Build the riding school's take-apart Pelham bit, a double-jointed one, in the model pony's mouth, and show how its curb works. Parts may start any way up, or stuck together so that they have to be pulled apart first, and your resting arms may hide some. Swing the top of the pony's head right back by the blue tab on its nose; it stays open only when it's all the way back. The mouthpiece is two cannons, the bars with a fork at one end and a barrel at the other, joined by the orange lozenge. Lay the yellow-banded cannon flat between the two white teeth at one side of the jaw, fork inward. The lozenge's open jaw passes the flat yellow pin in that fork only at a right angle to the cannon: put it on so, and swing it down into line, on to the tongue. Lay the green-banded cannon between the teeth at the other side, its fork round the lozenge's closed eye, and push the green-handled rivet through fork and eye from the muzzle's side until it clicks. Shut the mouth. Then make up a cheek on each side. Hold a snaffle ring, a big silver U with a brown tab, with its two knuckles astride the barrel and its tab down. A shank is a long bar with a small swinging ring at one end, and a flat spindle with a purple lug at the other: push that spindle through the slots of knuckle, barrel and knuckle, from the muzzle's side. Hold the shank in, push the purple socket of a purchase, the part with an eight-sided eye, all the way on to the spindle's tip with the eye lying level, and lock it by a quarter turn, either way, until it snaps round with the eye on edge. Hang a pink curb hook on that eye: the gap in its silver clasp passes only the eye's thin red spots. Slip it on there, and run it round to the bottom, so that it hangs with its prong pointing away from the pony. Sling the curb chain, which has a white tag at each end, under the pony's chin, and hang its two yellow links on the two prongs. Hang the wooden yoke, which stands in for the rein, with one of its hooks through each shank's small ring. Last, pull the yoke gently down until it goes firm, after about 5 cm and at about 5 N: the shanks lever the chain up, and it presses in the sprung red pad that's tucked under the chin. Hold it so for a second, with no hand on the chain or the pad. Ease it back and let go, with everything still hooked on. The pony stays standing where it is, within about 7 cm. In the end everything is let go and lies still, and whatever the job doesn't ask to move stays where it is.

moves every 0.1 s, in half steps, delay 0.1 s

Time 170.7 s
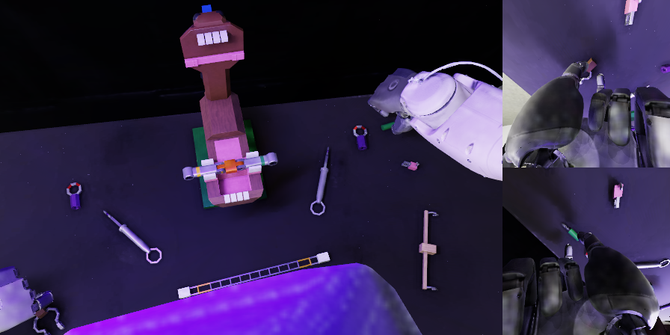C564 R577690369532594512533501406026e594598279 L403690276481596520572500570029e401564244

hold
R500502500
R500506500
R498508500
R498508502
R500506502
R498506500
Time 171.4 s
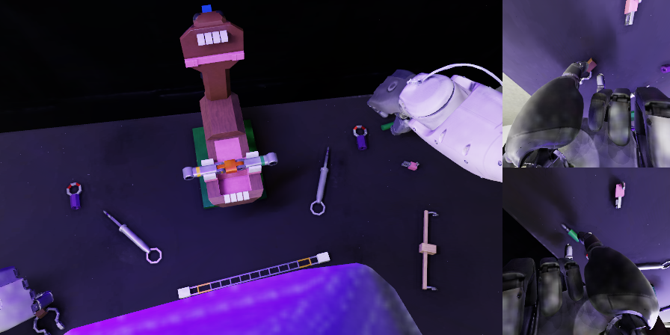C564 R577691369533594512533501406026e593599280 L403690276481596520572500570029e401564244

R498508500500498502500
R498508500
R498508500
R498506500
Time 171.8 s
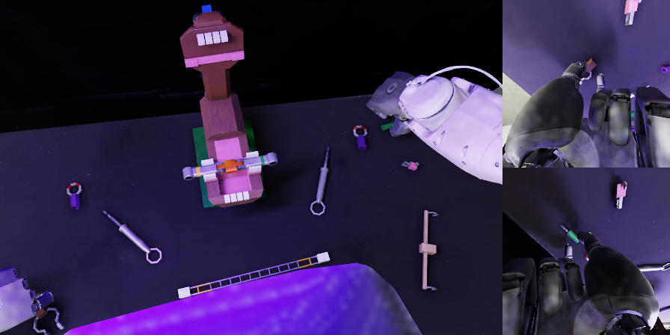C564 R577693369532594512534501406026e593600280 L403690276481596520572500570029e401564244

R498506500
R498508502
R498508500
R498506500
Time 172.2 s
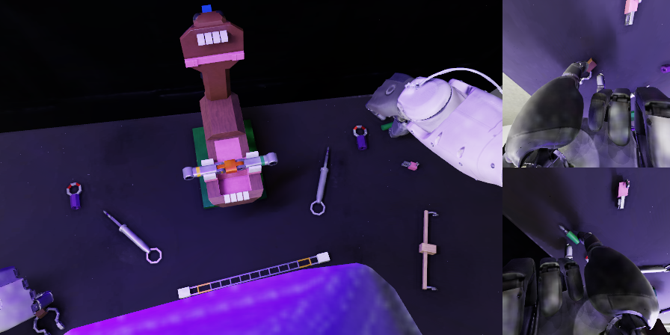C564 R576694369532594512534501406026e592601280 L403690276481596520572500570029e401564244

R500506500500498500493
R498508500500498500493
R500508500
R500506500
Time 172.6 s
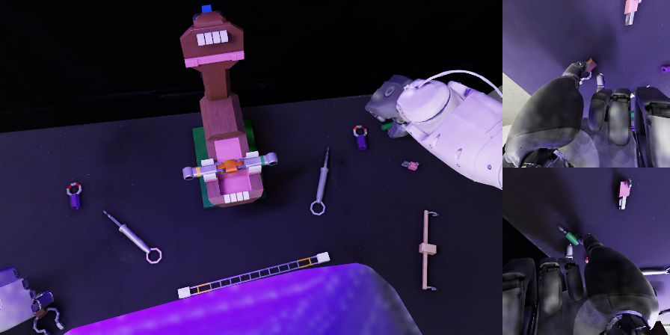C564 R576695369532594512534501406021e591602280 L403690276481596520572500570029e401564244

R498506500
R498506500
R498506500
R498504500
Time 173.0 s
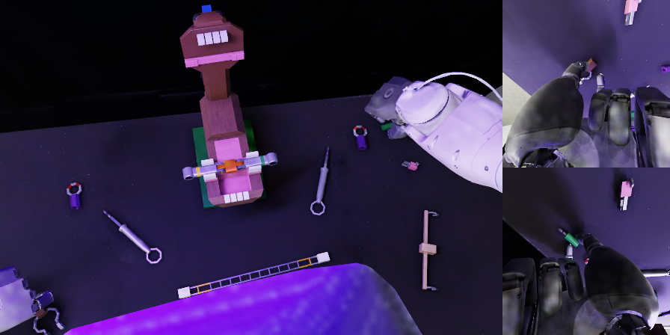C564 R577696369532594512534501406021e591603280 L403690276481596520572500570029e401564244

R498504500500500500494
R500500500500500500494
R500500500
hold
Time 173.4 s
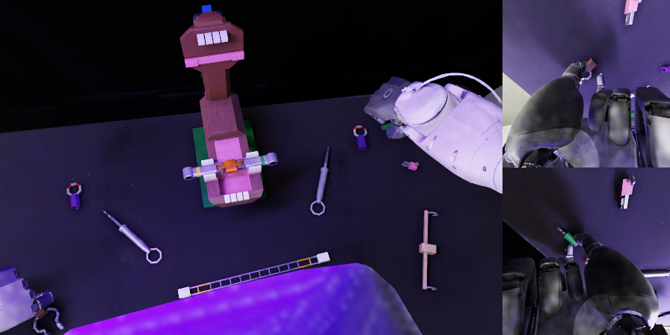C564 R576697369532594513534501406015e590603280 L403690276481596520572500570029e401564244

hold
R500504500
R500504500
R498502500500500500487
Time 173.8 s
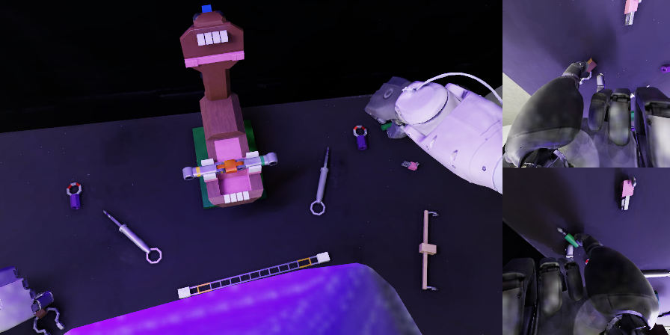C564 R577697369532594512534501406015e590604280 L403690276481596520572500570029e401564244

R500502500500500500487
R500502500500500500493
R500502500500500500493
R500500500500500500493
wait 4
R500480500
R500458500
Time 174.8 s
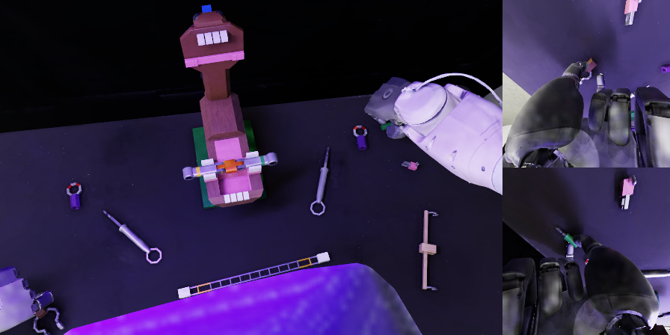C564 R576697369532594512534501406009e590604280 L403690276481596520572500570029e401564244

R503442503
R503438503
R505432503
R504428501
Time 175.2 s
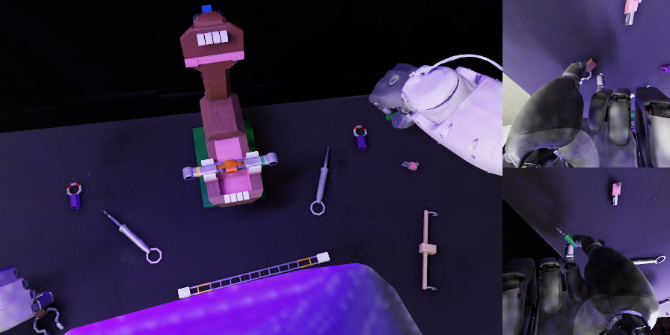C564 R576685369532594512535500406009e595595279 L403690276481596520572500570029e401564244

R504458501
R503488503
hold
hold
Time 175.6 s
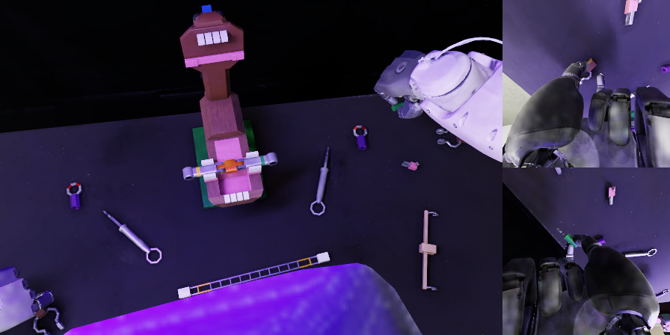C564 R576678369532594512534500406009e598590278 L403690276481596520572500570029e401564244

R482492500502494500493e498494502
R427476496503476503493e491482504
R361454488507454508493e481466510
R315436466508436510493e473450512
R294426433510424508493e469438510
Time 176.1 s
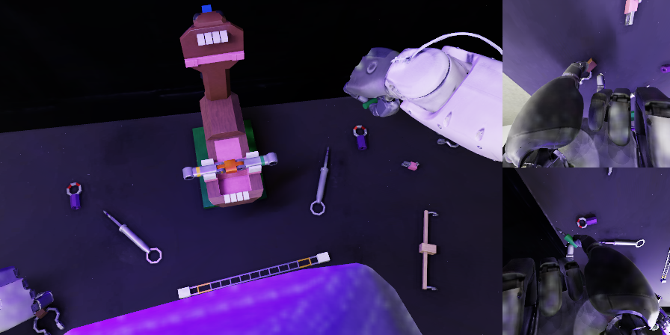C564 R554671366524595522557505418009e596584279 L403690276481596520572500570029e401564244

R295424398509416504493e466430507
R318430366506412499493e463426502
R355444346505416497493e464424494
R397460343503424495493e467430491
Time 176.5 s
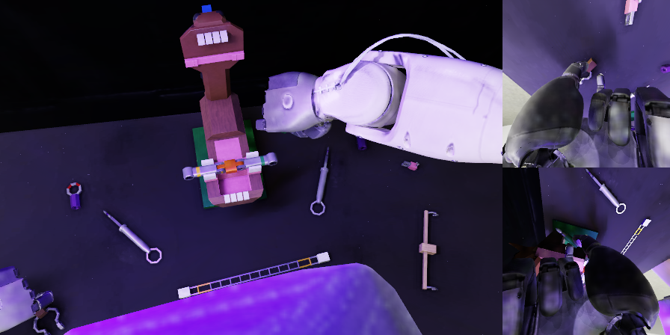C564 R516657345504594535592510462009e589571281 L403690276481596520572500570029e401564244

R436474359502434492493e472442488
R466484392500452492493e478456489
R485492435499472496493e487474493
R495496476500490498493e495490497
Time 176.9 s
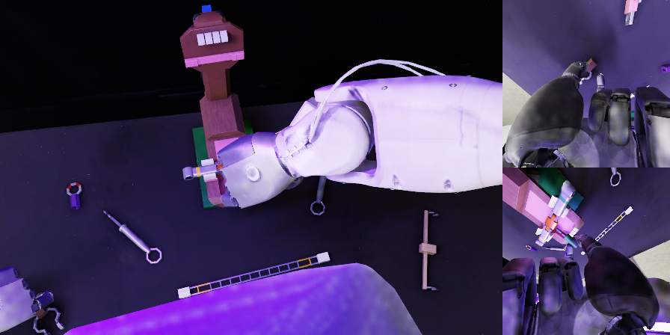C564 R500651313491594534599505512009e583558278 L403690276481596520572500570029e401564244

hold
hold
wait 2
R499506504
R499512506
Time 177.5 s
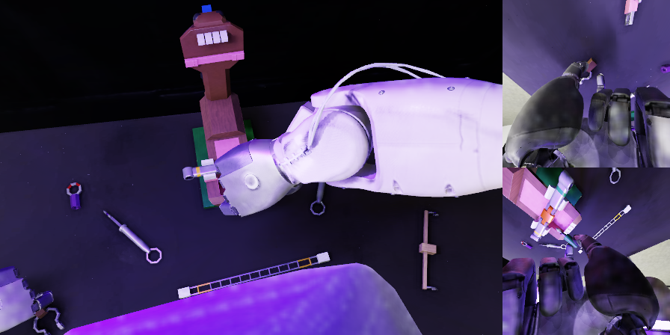C564 R499651312491594534599504515009e582558278 L403690276481596520572500570029e401564244

R497514503
R497512503
R499510504
R500510502
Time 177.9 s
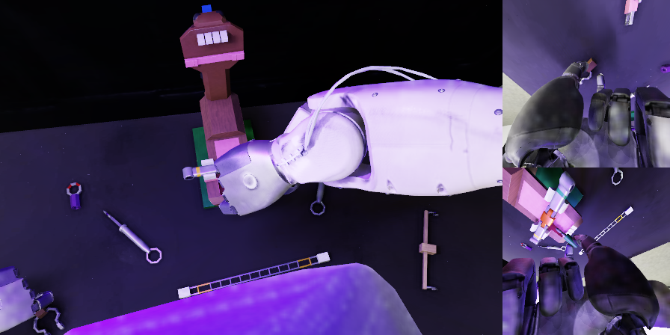C564 R499653313491593534599504515009e581559279 L403690276481596520572500570029e401564244

R500510502
R500508502
R498508502
R498506502e487496501
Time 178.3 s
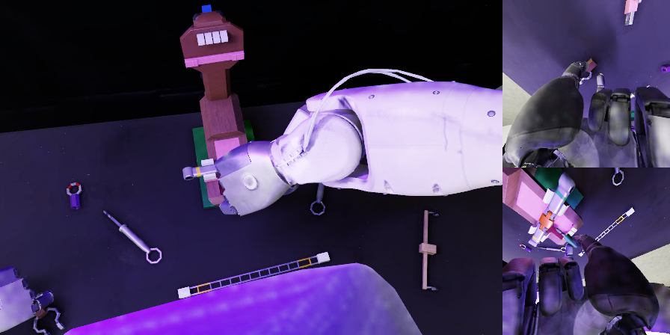C564 R499655313491593534599504515009e581560280 L403690276481596520572500570029e401564244

R500506502e487494501
R499506504
R498506502
R498506500
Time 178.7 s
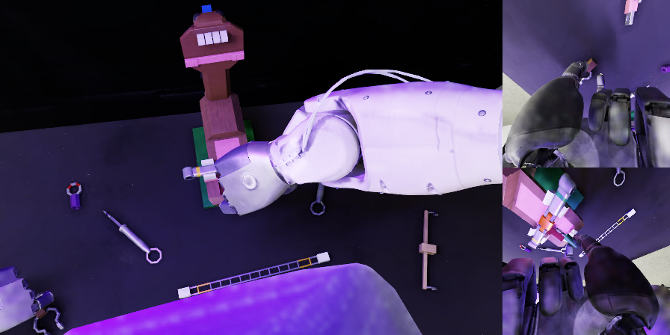C564 R499656314491593534599504515009e579560280 L403690276481596520572500570029e401564244

R500506502
R500506502
R500506502
R500508502
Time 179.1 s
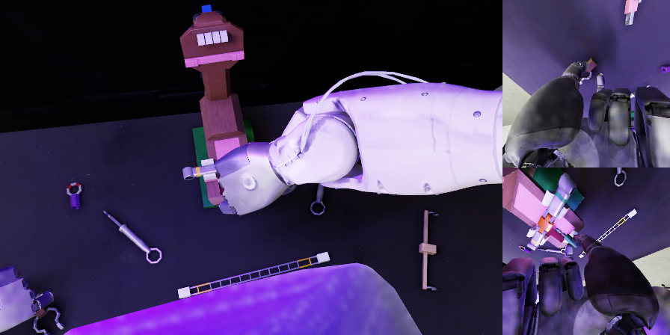C564 R499658314491593534599504515009e578561281 L403690276481596520572500570029e401564244

R498506502
hold
hold
hold
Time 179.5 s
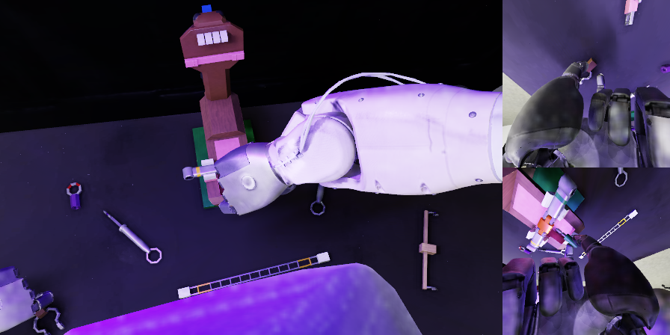C564 R499659315491593534599504515009e578561281 L403690276481596520572500570029e401564244

hold
R500502500
R500506502
R500506502500500502493
R500506502
R501506504
R502506502498500502493
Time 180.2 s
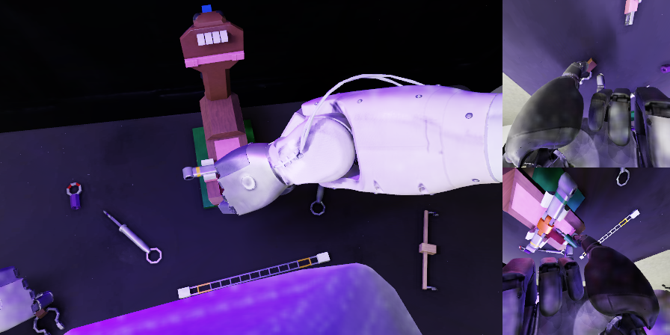C564 R498660315490594534599505515009e578562281 L403690276481596520572500570029e401564244

R500508502
R502506502
R501504504
R499504506
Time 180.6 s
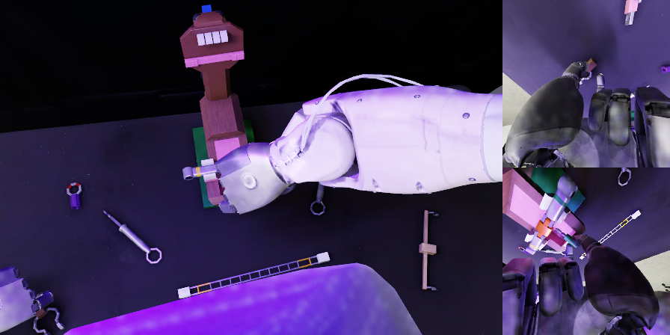C564 R498661316489594533599506515009e577564282 L403690276481596520572500570029e401564244

R500504502
R499502504
R499500506
R499500504
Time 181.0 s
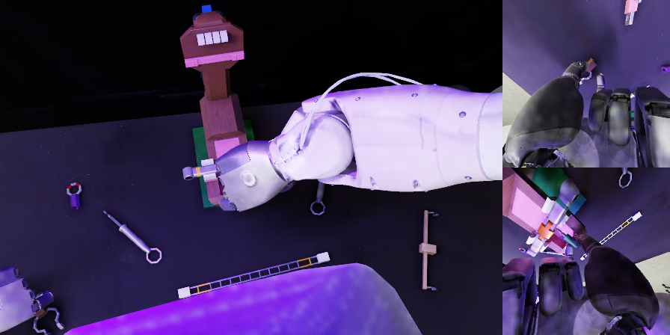C564 R498661317489594533599506515009e577564282 L403690276481596520572500570029e401564244

R499500506
R499500506
R499500504
R499500506
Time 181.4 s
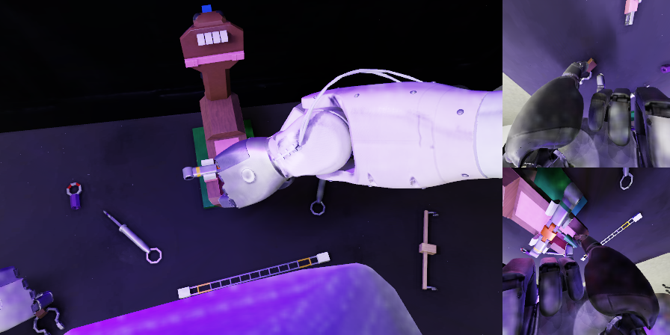C564 R498661318489594533599506515009e576565283 L403690276481596520572500570029e401564244

R499502506
R499502506
R499500506
R499500506
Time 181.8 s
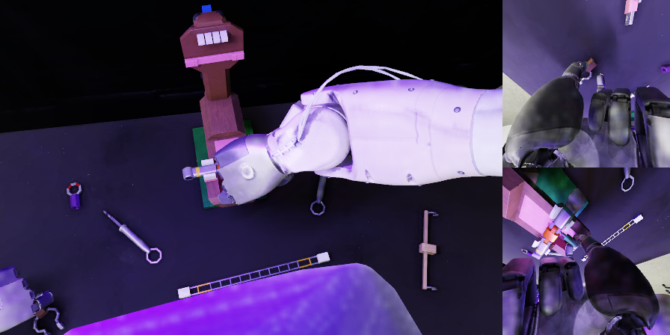C564 R498662320489594533599506515009e576565283 L403690276481596520572500570029e401564244

R500500500
R500500500
hold
hold
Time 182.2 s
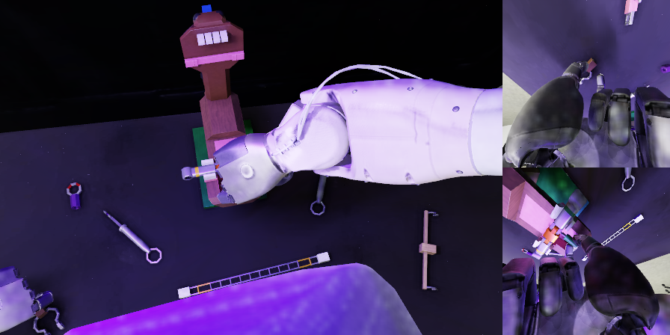C564 R497661320489594533599506515009e576565283 L403690276481596520572500570029e401564244

R502500498
R503500497
R502500500
R501500504
R501500506
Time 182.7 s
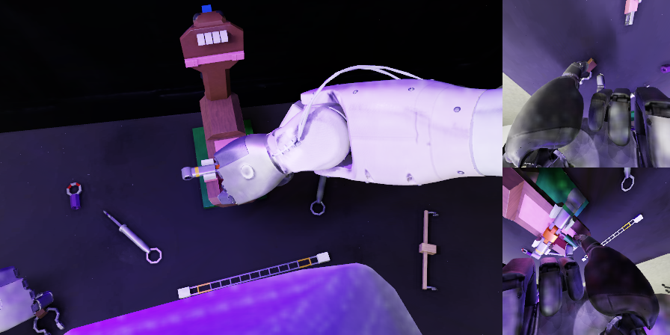C564 R498661320489594533599506515009e576565283 L403690276481596520572500570029e401564244

R499500504
R499500504
R499500506
R497500505e488492499
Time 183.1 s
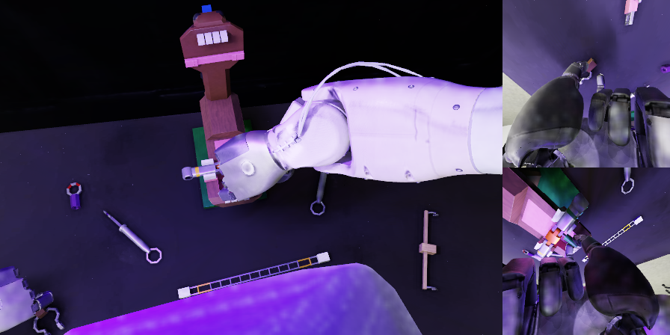C564 R498661321489594533599506515009e575565283 L403690276481596520572500570029e401564244

R499500504e486492499
R499500506
R499500506
hold
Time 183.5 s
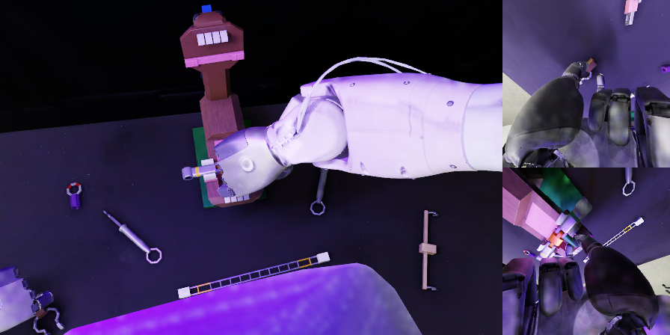C564 R498661322489594533599506515009e574565283 L403690276481596520572500570029e401564244

hold
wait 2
R498498500500500500515
R498498500500500500515
R500500500500500500510
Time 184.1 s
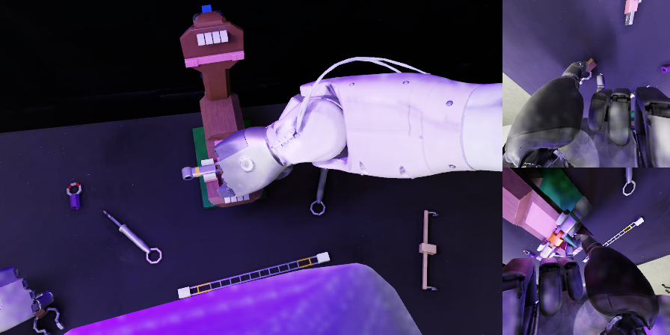C564 R497661322489594533599506515014e574565283 L403690276481596520572500570029e401564244

hold
hold
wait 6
R501462504498504502500
R505424507495506503500
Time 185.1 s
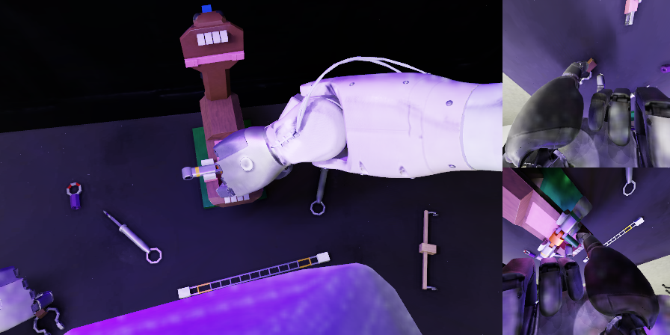C564 R497661322489594533599506515020e574565283 L403690276481596520572500570029e401564244

R509446516492514507500
R511482523490520508500
R514492521488520508500
R514494521488520508500e506500499
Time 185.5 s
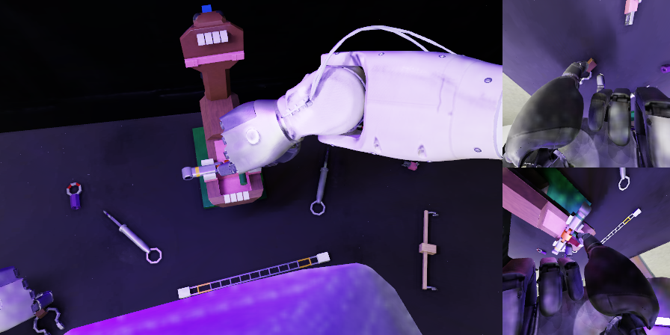C564 R499651326488595528599512502020e578561281 L403690276481596520572500570029e401564244

R515496524488520508500e504502499
R512494521488518508500
R514496519488520508506
R514496521488520510506
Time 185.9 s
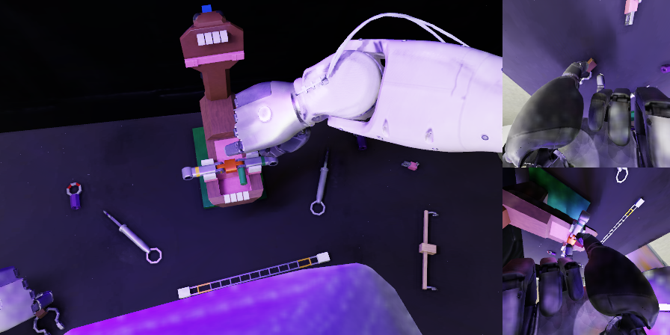C564 R502650330486597521598516488020e580562281 L403690276481596520572500570029e401564244

R513496523488520510500
R514496521488520508500
R514496521488520508500
R514496521488520508500
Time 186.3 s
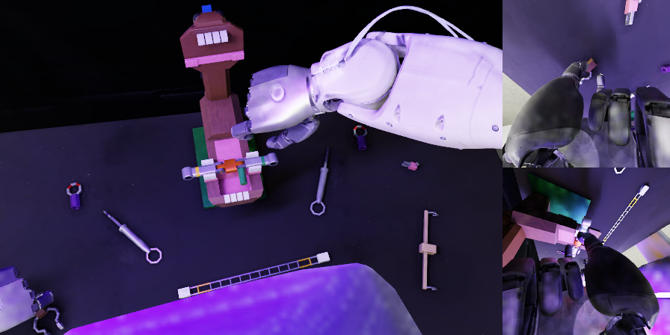C564 R505648336482597514593521469025e583566281 L403690276481596520572500570029e401564244

R514496521488520508505
R514496521488520510505
R514496521488518508500
R514496521488520508500
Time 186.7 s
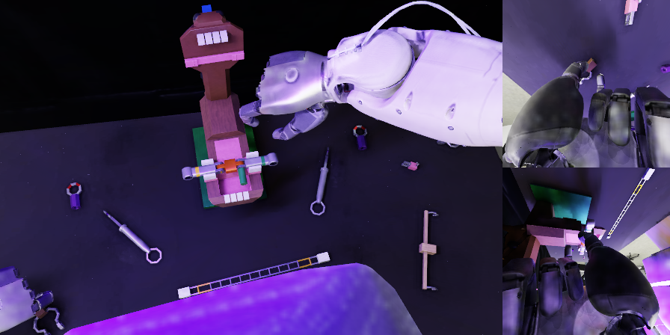C564 R508647341478597508585523454029e586568281 L403690276481596520572500570029e401564244

R514496521488522510500
R514496521488520508500
R514496521488518508505
R514496521488520508505
